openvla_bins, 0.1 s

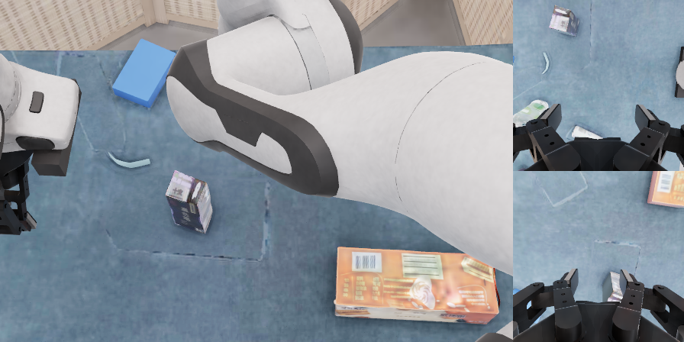R 1 -63 908, -1 44 90, 4 90 -44, 50. L -250 16 776, 0 43 90, -5 90 -43, 85. Camera 1013, 0 -42 -91

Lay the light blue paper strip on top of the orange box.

123 127 131 128 128 128 148 128 128 128 128 128 128 255
